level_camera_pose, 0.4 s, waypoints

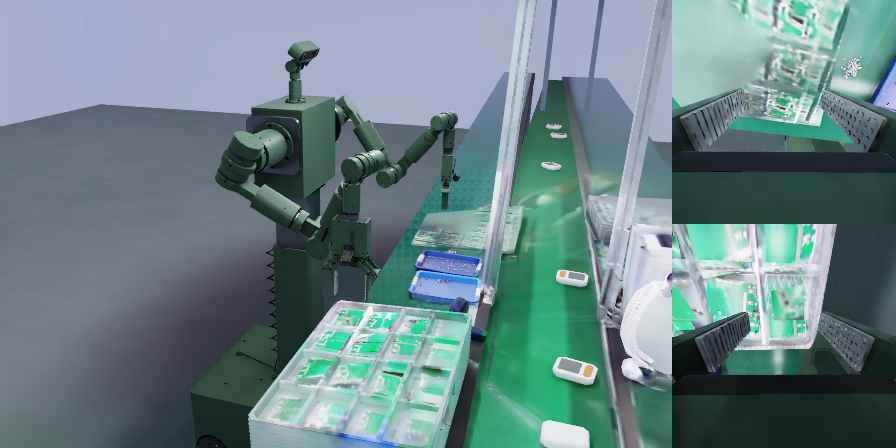R 40 731 1456, 0 100 0, -95 0 32, 80. L 427 766 2308, 0 100 0, -18 0 -98, 85. Base. Head 0 36. Camera 901, 0 34 94, 100 0 0
R510683614500600500405500532080 L607691827500600500482500402085 B500500500 E500500

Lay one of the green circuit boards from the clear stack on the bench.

R507693610501600500403501524062 L607691827500600500483500402085
